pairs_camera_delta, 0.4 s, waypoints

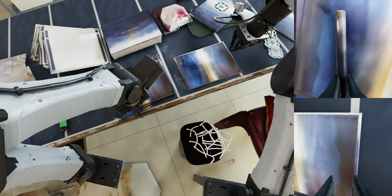R 319 -183 593, -22 34 92, 92 -24 31, 22. L -57 9 578, -8 11 99, 83 -54 12, 9. Camera 562, -9 -36 -93

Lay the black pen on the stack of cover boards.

R: position x=+0 y=+0 z=+0 grip=-1 | L: position x=-5 y=-11 z=-31 rotation rx=-0.4 ry=-0.6 rz=+0.3 grip=-6
